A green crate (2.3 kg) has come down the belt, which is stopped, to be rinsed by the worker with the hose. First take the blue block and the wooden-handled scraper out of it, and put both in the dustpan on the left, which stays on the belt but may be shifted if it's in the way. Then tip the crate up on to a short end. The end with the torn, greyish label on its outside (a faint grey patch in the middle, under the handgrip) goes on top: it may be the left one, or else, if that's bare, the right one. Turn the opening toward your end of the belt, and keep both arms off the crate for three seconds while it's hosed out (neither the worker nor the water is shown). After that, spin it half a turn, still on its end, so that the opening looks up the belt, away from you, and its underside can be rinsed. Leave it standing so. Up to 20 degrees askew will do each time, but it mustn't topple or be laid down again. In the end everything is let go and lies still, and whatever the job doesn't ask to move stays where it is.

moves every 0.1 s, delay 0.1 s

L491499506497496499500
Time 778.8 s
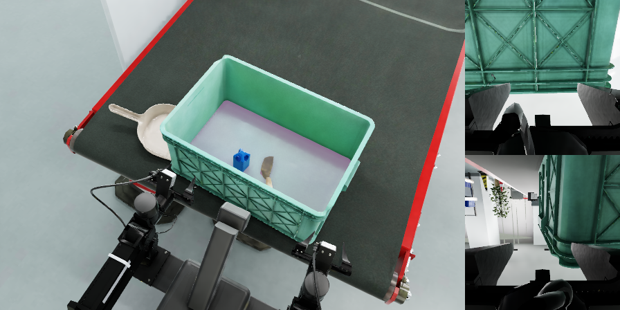C558 R573784357540507592408500540085 L463781410548506587412500548086

L482498511494491497500
L469497518490485495500
L461496523487482494500
L454496527485479493500
L453495529484479491500
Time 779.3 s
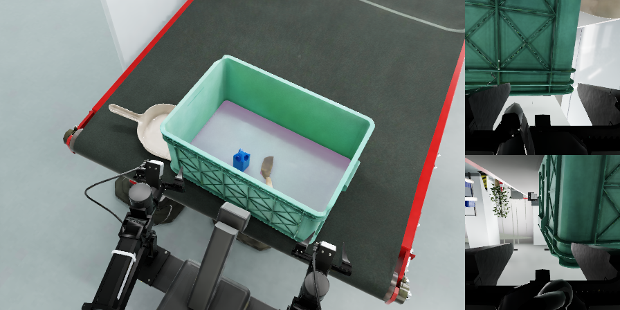C558 R573784357540507592408500540085 L449780418528517595404511526086

L451494531484478490500
L451493532485478490500
L453493535485478491500
L453495538485477491500
L455500542485476492491
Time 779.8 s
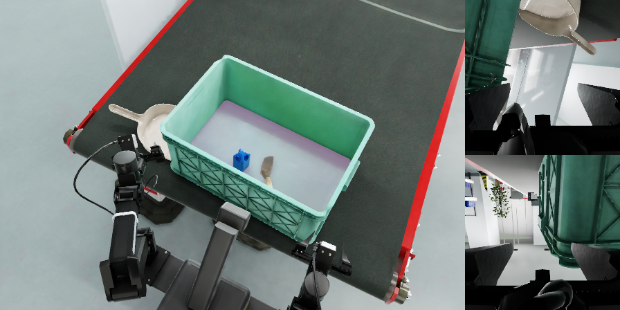C558 R573784357540507592408500540085 L426778433498540592405527486086

L458505543484475493491
L465511546484474495489
L470515547484474497493
L476519550485473499491
L479520551486472501494
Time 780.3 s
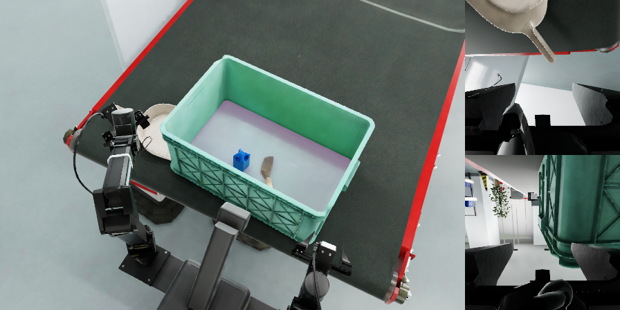C558 R573784357540507592408500540085 L409781456469563571421525444071

L483522549488473503494
L484523546489474505500
L486526541490475506500
L487528536492477507500
L489533529493478508500
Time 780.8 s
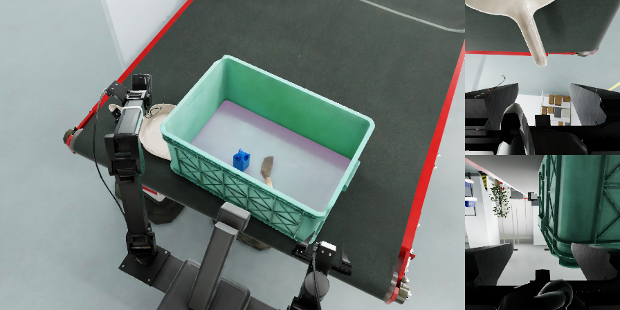C558 R573784357540507592408500540085 L402790481443570543448511415064

L489537524493479509500
L495537514494484508500
L499535505495489506500
L500520500498494504500
L498509498499497503500
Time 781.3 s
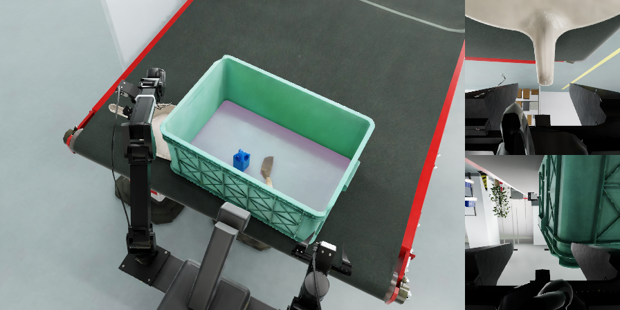C558 R573784357540507592408500540085 L401805491429567523469501405064

L497503498499499503500
L497503499
L498503498
L497503498
L498503499
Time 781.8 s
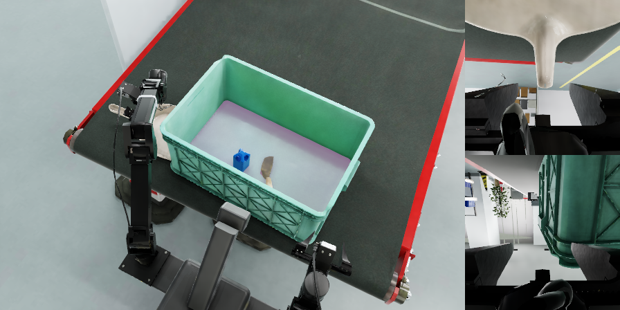C558 R573784357540507592408500540085 L401806491428566523470501404064

L499502500
L500502500
hold
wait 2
L500510499
L500519499
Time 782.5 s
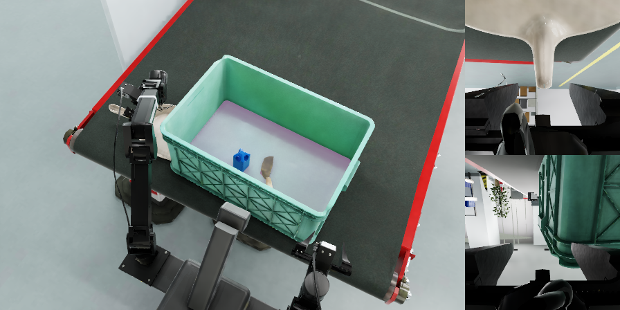C558 R573784357540507592408500540085 L400807491427565522471499404064

L501526500
L501527501
L501522501
L501516502
L500507502501500499460
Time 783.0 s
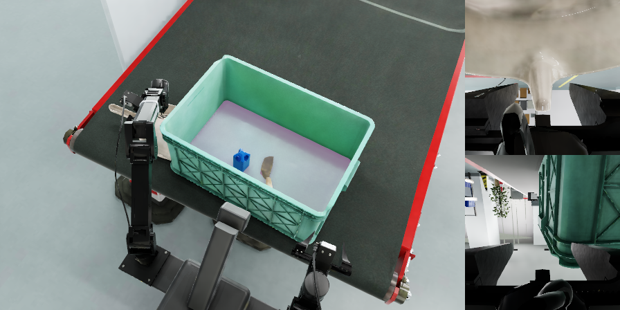C558 R573784357540507592408500540085 L400817490427565521471498404064

L500503501501500499460
L501501501500500499460
L501502500499500499468
L502504498498501499473
L502504498499501499473
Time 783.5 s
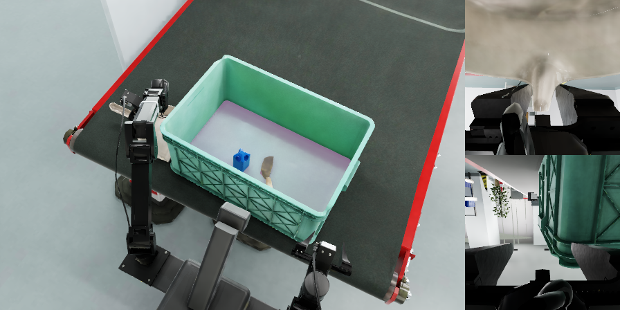C558 R573784357540507592408500540085 L400818491427564522471500404027

L502504498499501499473
L502504499
L502503499
L502503499
L502503499
L502503499
L501503499
L501502499
L501502499
L501502499
L501502499
L501502499
L501502499
L501502499
L501502499
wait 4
L500498505499503499490
L498494512499505499490
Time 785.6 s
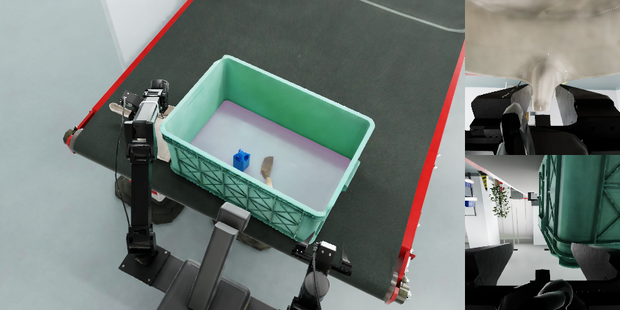C558 R573784357540507592408500540085 L400818491427564522471500404027

L497492517500510500490
L497489521502513501490
L496489524504517501490
L496489525505519501490
L496489525505521501490
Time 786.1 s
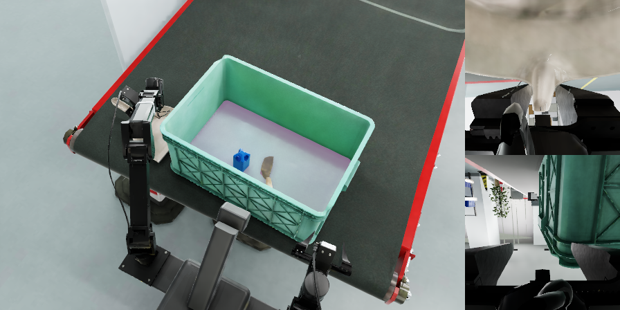C558 R573784357540507592408500540085 L399818497435568534452497413027

L495488524505521502490
L494487522505520502490
L492486521506518502490
L490486521507517502490
L487485521508517503490
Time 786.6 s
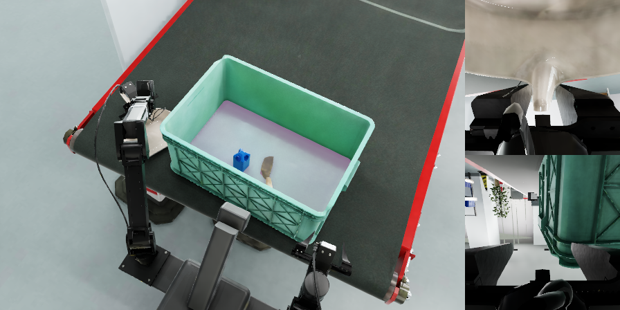C558 R573784357540507592408500540085 L401819504455571554422498437027

L484483520508516503490
L480483520509515504490
L477483519509514504490
L478483519508514504490
L478483519508514504490
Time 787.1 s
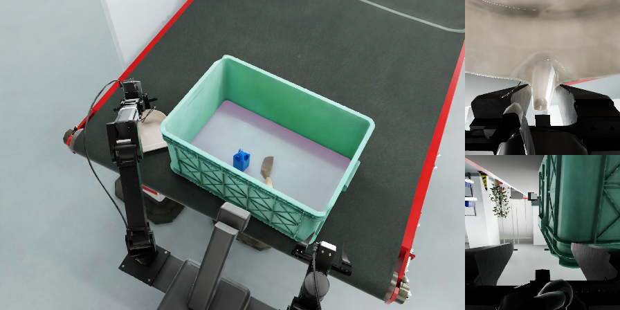C558 R573784357540507592408500540085 L403820509480571567405503469027

L479483519508514504490
L480483519507515504490
L480484519507515504490
L481487518507515504490
L482489518507515504490
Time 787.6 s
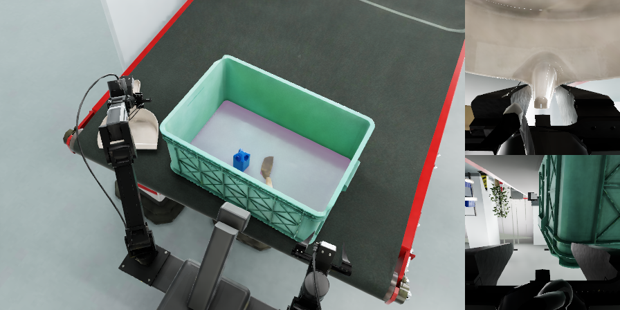C558 R573784357540507592408500540085 L401820515505570571400506502028

L483492517507512504490
L482494514506509504490
L482495513505505505490
L481495511505503505490
L481495509505499506529
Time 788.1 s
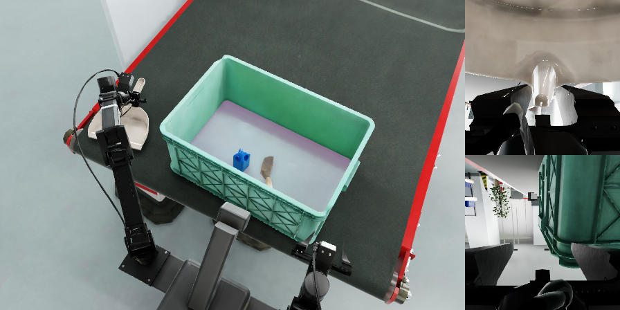C558 R573784357540507592408500540085 L402820518525568570404508526028

L480494509505496506529
L480494509504494506524
L480491508504493504506
L481490507504492504500
L480490507504492504500
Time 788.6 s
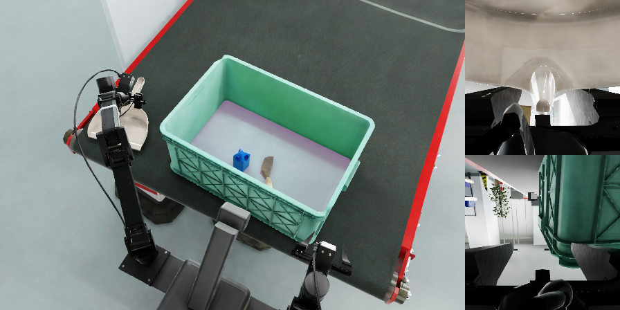C558 R573784357540507592408500540085 L401821519526567569405506530055

L484490506503494503500
L490491505503497502500
L495493504503498501500
L501496503
L503497502
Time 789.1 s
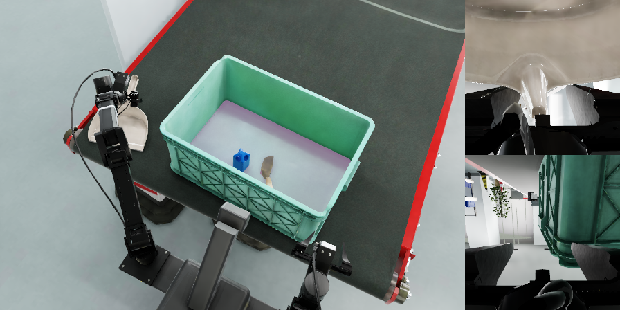C558 R573784357540507592408500540085 L396820520519566572403502523055

L502497501
L502497501
L501497501
L501498500
hold
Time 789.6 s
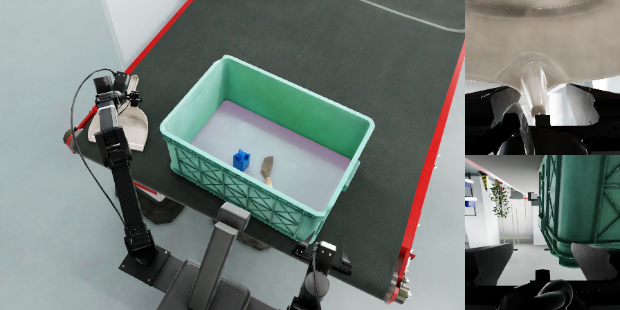C558 R573784357540507592408500540085 L396819520518566573403502523055

hold
hold
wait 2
L501488496
L502475491
L512459485498502500500
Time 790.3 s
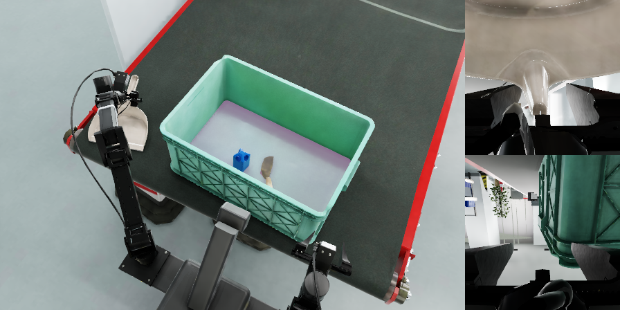C558 R573784357540507592408500540085 L396817519519566573403502523055

L523451480496503500500
L536452473494504500500
L544457470493504501500
L546461468492504502500
L545462466491503502500
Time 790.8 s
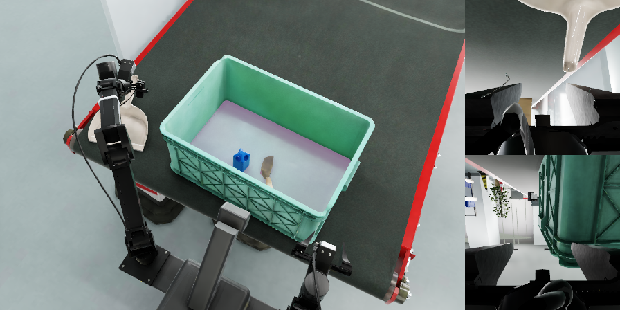C558 R573784357540507592408500540085 L411793509523569568404503529055

L545463465491503501500
L545464464492503501500
L546467463492503502500
L548468463493503502500
L550472462493503503509
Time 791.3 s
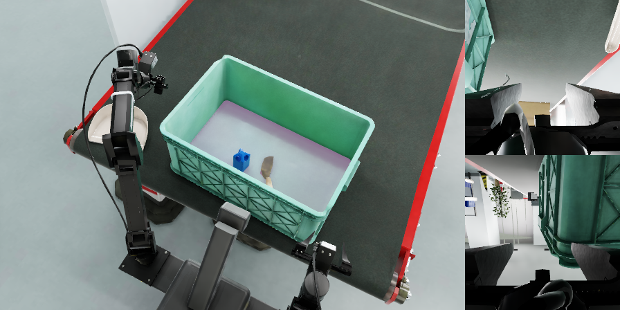C558 R573784357540507592408500540085 L434773494526576560406504535055

L551474462494502503510
L552482460495502504511
L553488459496503504506
L552499458495503505507
L551507458495503506500
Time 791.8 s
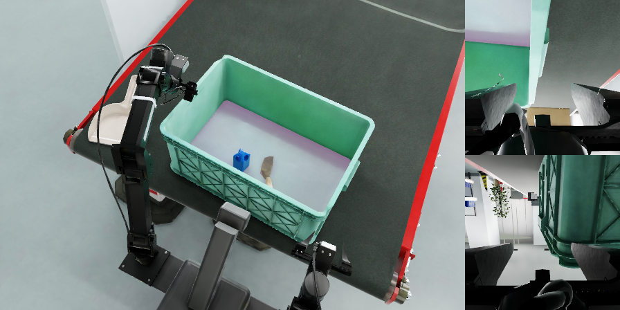C558 R573784357540507592408500540085 L462762476526581552409503542070

L550518459494503506500
L549524461494504506500
L547531466493503506500
L545534468494503505500
L544539470494503505500
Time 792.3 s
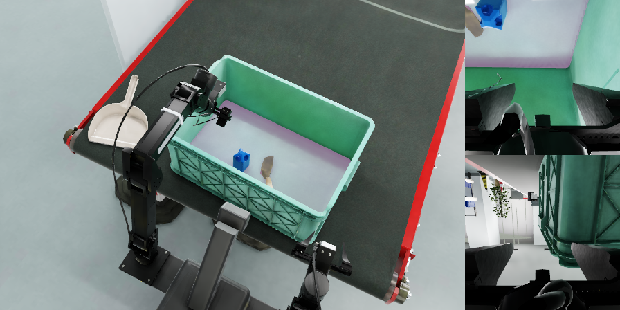C558 R573784357540507592408500540085 L488773457524588540414501550073

L544542471494504504500
L539544474495503504500
L534544475495503504500
L520538486498501503500
L508532495
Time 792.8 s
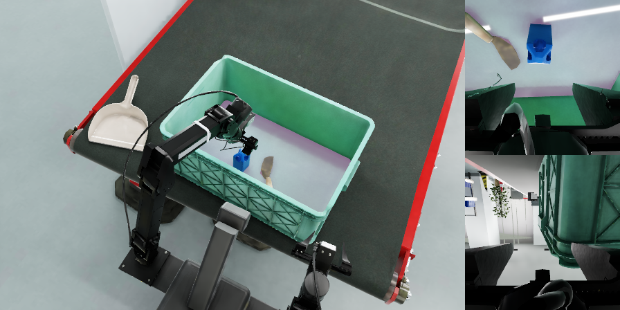C558 R573784357540507592408500540085 L508794442522593528418502557073

L500517503
L499505504
L499499503
L498499502
L498500501
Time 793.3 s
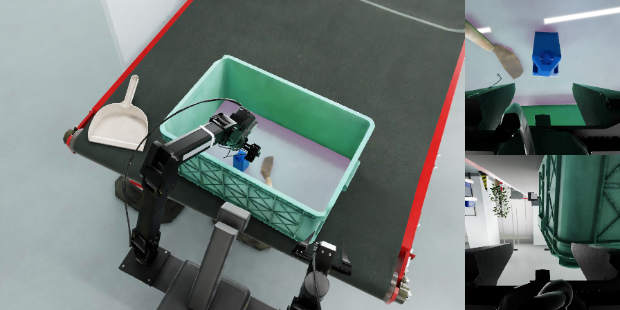C558 R573784357540507592408500540085 L509800441521593528418502557073

L498500501
L498500501
hold
hold
hold
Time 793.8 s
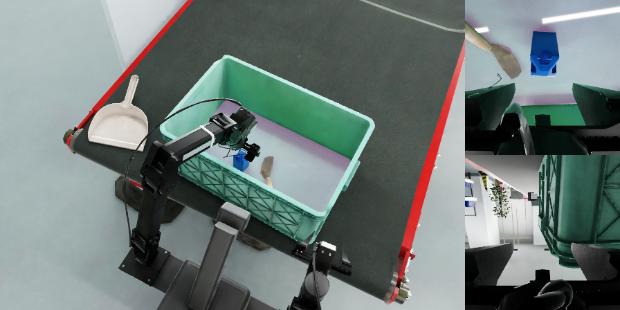C558 R573784357540507592408500540085 L508800442520593529417500556073

L500510501
L500520502
L501532503
L502539504
L502535505
L502529505
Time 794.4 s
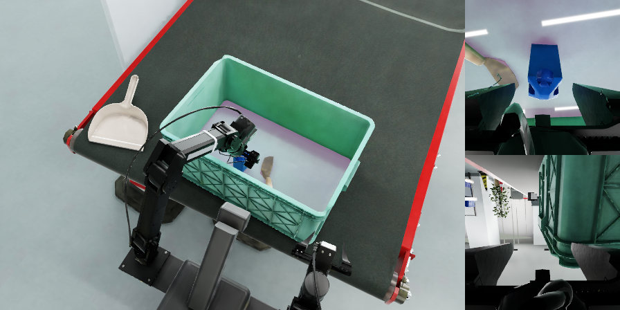C558 R573784357540507592408500540085 L508813442519594529417500556073

L503520505
L502516504
L501509502500501499460
L501504501500501500460
L501502500499501500460
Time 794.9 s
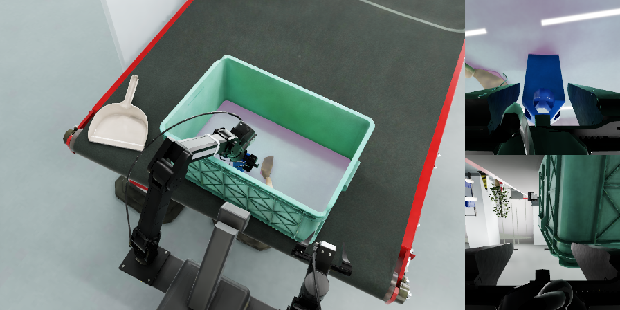C558 R573784357540507592408500540085 L509820443520593530417500556052

L501501500499501500460
L501501500499501500460
L501501500500501500460
hold
hold
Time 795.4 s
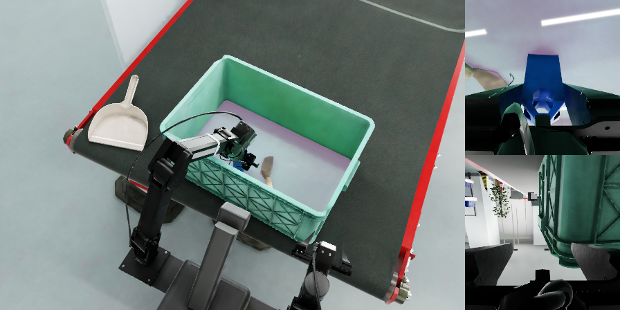C558 R573784357540507592408500540085 L509820443520594529417500556045

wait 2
L500487500
L500473501
L491452504501498499490
L481437508502496499490
L466435511502494499490
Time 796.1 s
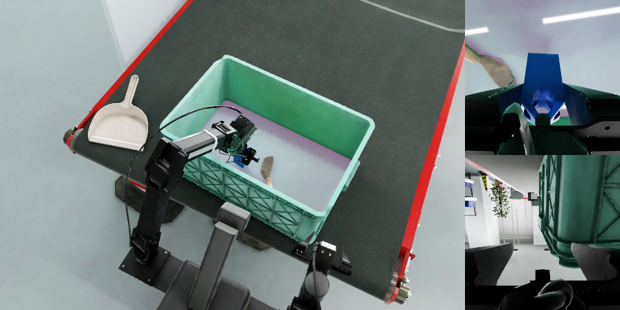C558 R573784357540507592408500540085 L508809445521593530417501556045

L457438511502492500490
L451441510502492500490
L451441509503492499490
L451440509504492499490
L453441509504492498490
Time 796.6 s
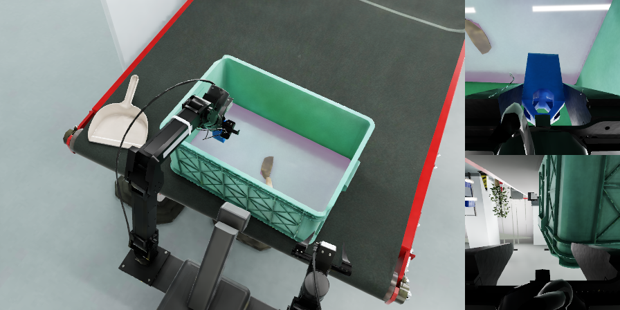C558 R573784357540507592408500540085 L488780452520590538410501544045

L451443510503492498490
L449446511503491498490
L443456514502490499490
L439467516501490500490
L434487519499490501490
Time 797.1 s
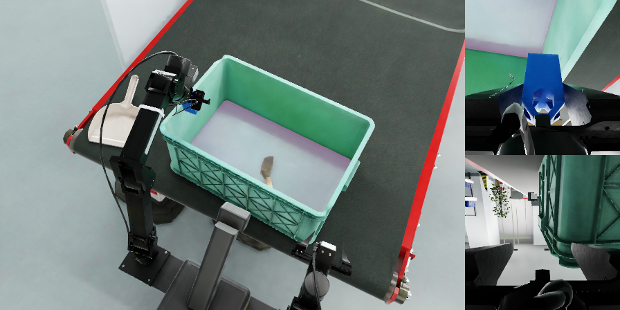C558 R573784357540507592408500540085 L464754460516586548404502529045

L433501520497490501490
L437520521495491501490
L441532520495492501490
L447540520495492501490
L450544521496493501490
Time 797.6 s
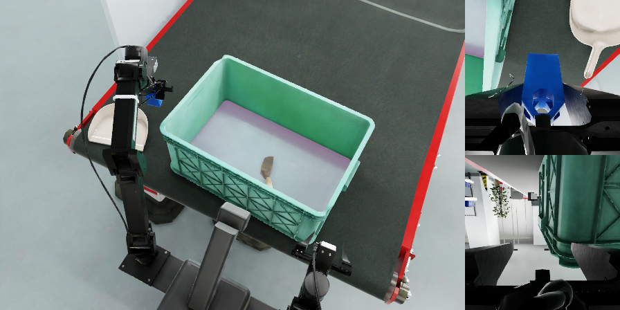C558 R573784357540507592408500540085 L432762471507589545401501512045

L452546522496493500490
L452547523496493500490
L452548522497493500490
L453547522498493501490
L455545522499494501490
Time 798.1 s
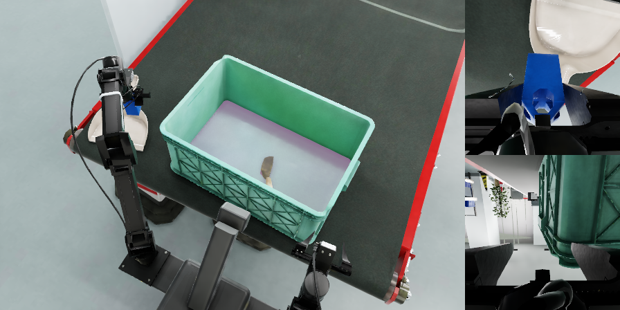C558 R573784357540507592408500540085 L408787480501593537400502499045

L457546521498494501490
L470538518499496501490
L483528515
L495511510
L499501505
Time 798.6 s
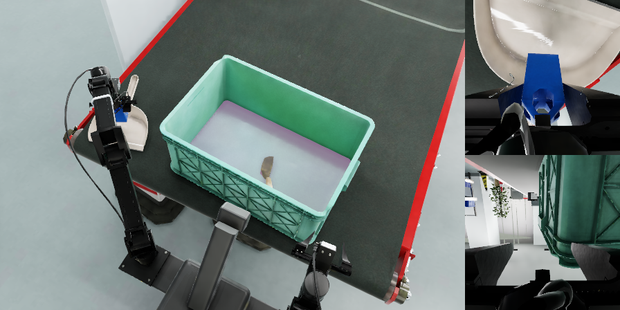C558 R573784357540507592408500540085 L393807488498594534400501492045

L500496502
L501496501
L501497500
L501498499
L501498499
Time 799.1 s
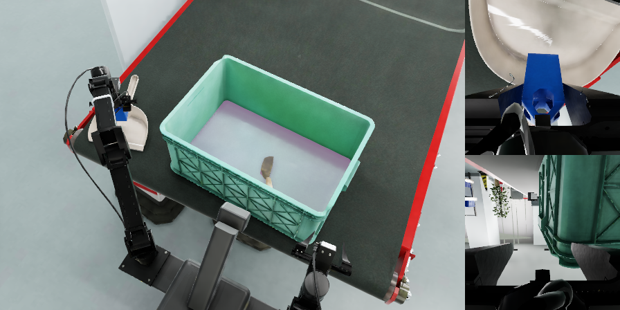C558 R573784357540507592408500540085 L393807489498594535400501492045

hold
L499512502
L498525506
L497533508
L497535508
L498526506
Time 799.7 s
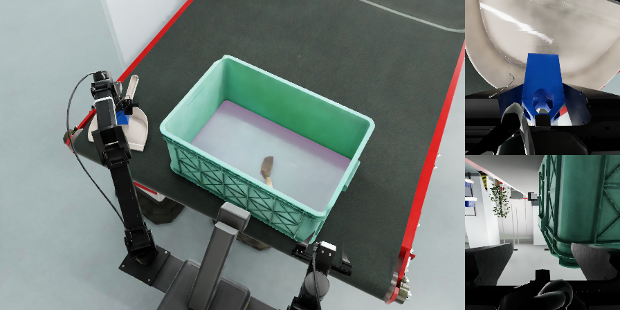C558 R573784357540507592408500540085 L392815491498594535400501492045

L498518504
L499509503501499500529
L499505502500499500529
L499503501500499500524
L500503500500500500506
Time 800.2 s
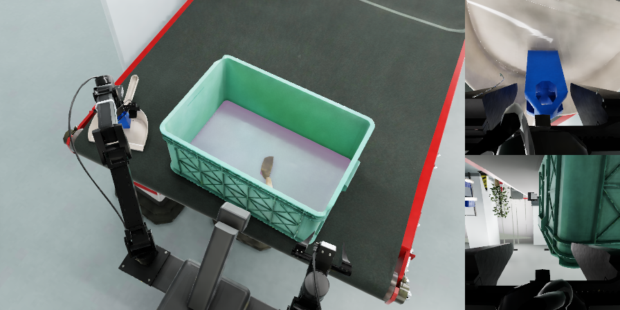C558 R573784357540507592408500540085 L392820492498593536400501492069

L500504499
L500503499
hold
hold
hold
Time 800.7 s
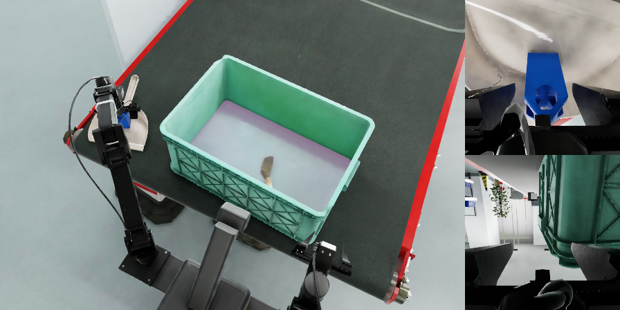C558 R573784357540507592408500540085 L392821492498594535400501492072

L500486497
L500473494
L508454488
L516442483499500499500
L531441479
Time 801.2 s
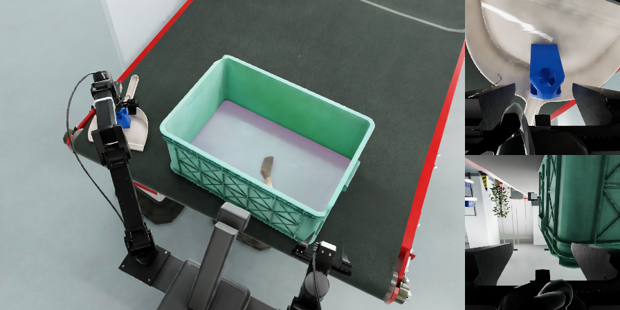C558 R573784357540507592408500540085 L393809489498593536400501492072

L544446476497500498500
L552453473497500498500
L552457471497499498500
L551457471
L551458471
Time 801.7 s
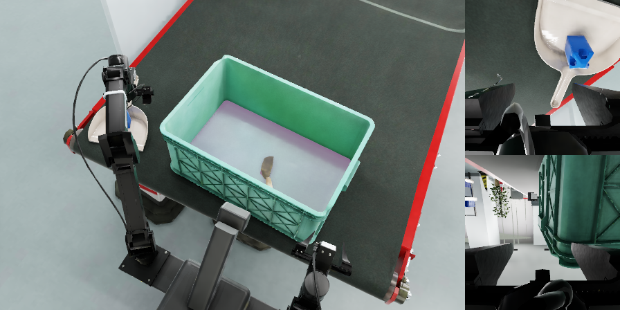C558 R573784357540507592408500540085 L415782480500593536400503494072

L554461470498499499496
L555463470
L558471469499498500491
L561480467498498501493
L562493467497499501490
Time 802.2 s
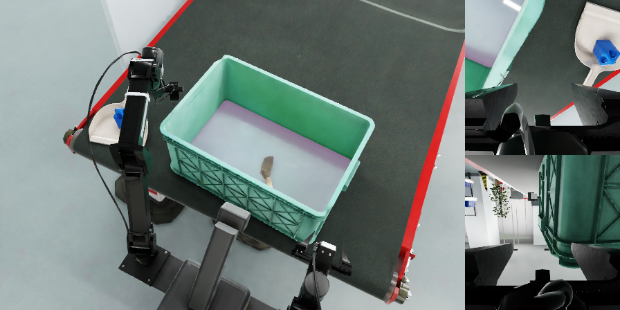C558 R573784357540507592408500540085 L444764467502593536400504495065

L562503467496499502493
L560515469496498502492
L559522470496498503495
L557528473497498502500
L555532474498498502500
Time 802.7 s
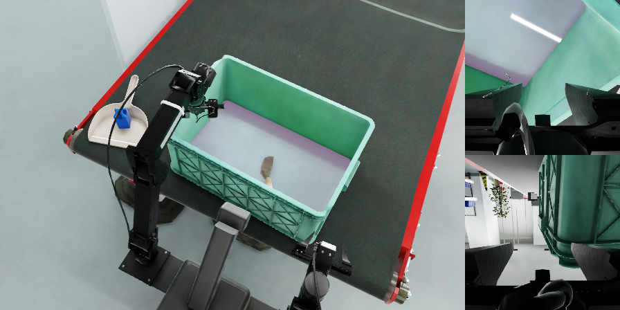C558 R573784357540507592408500540085 L476769452500595530400501497053

L555536476498498501500
L556537478498498501500
L555538479
L555538478499498501500
L551539478
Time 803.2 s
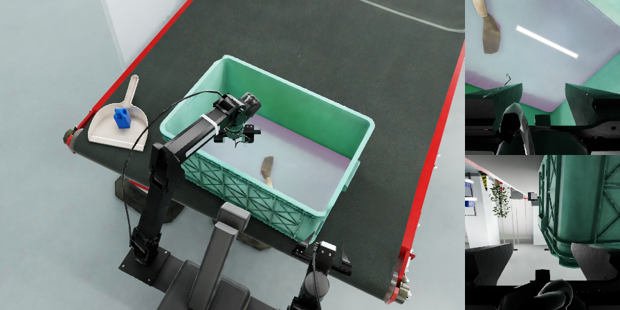C558 R573784357540507592408500540085 L504787439499597525400500498053

L547541479500499500500
L528537488
L512535495
L501519502
L500507503
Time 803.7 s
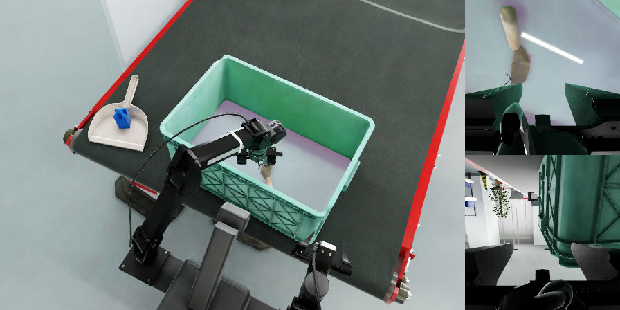C558 R573784357540507592408500540085 L520804431500597523400500499053

L498500503
L497500502
L497500502
L497500502
L497501501
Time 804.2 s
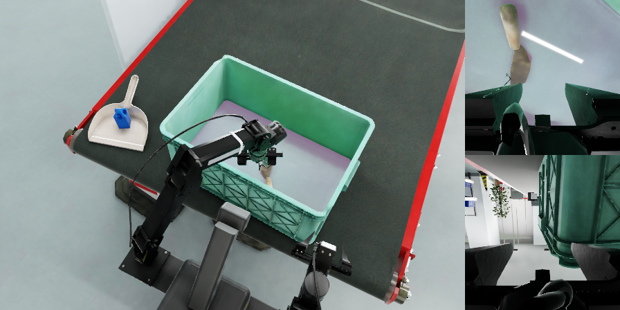C558 R573784357540507592408500540085 L521805432500597524400500498053

L498501501
hold
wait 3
L510506494
L521512488
L532518481
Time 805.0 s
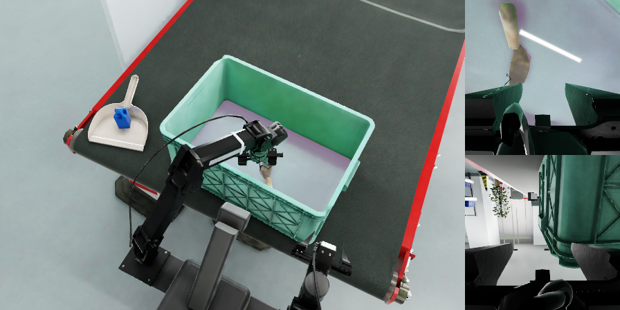C558 R573784357540507592408500540085 L522807431499597525400499498053

L536521478
L526531486
L515540494
L506537502
L503530505
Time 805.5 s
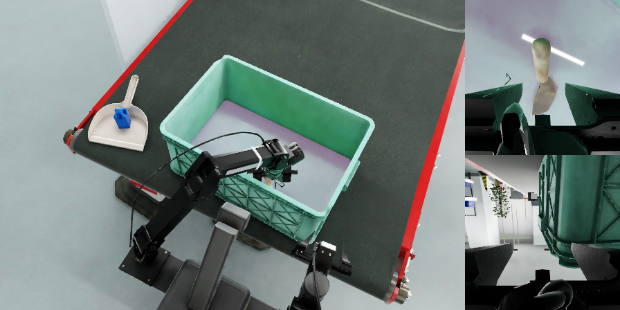C558 R573784357540507592408500540085 L534821424498597524400498499053

L502519505
L501514504
L501511502
L501511502
L501508501500500500460
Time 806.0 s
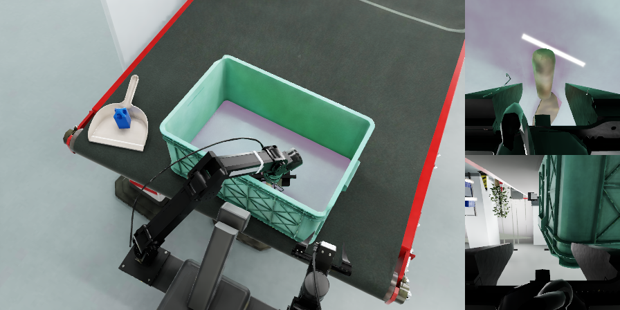C558 R573784357540507592408500540085 L534829425499597525400499498053

L500504501500500500460
L499503500499500501461
L498503499499500501479
L499503499499500500479
L499503499499500500479
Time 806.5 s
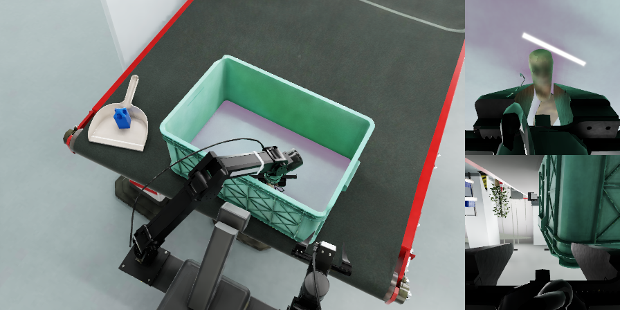C558 R573784357540507592408500540085 L535830425499597525400499498022

L498503499
L498503500
L499503499
L499502499
L499502499
L499502499
L499502500
L499502500
hold
L499502499
L499502499
L499502500
hold
L499488500
L499475500
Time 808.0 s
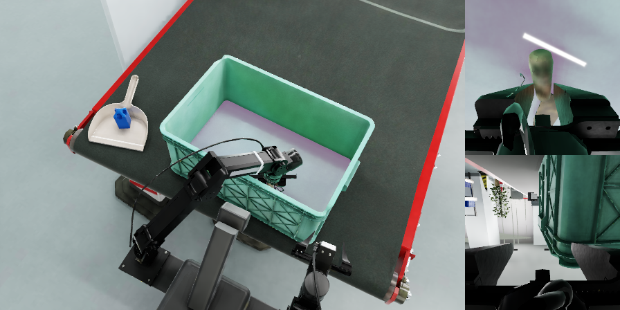C558 R573784357540507592408500540085 L535830425499597525400500498022

L490454507501498501490
L486436515503496499490
L474429524505493499490
L463433528506491500490
L454440527507490501490
